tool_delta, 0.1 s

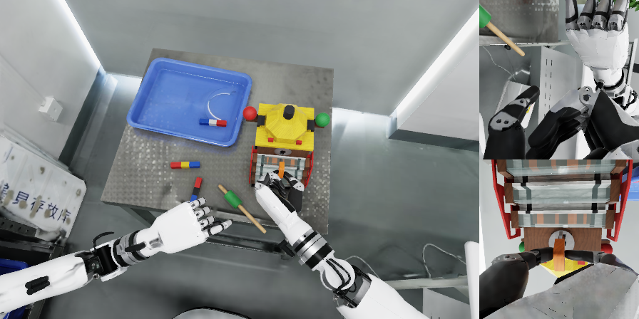R 91 659 261, 20 22 95, -98 0 20, 11, tips -5 121 208, -5 149 201, -15 117 145, -33 120 143, -51 125 142. L -35 637 140, 84 53 -6, 53 -84 -7, 40, tips 86 95 177, 88 164 183, 74 120 126, 90 120 117, 107 125 111. Camera 799, 0 91 41, 100 0 0

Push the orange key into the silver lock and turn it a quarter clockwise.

R498498500498500500489t500499500i500500500 L500500500500500500506i500500500
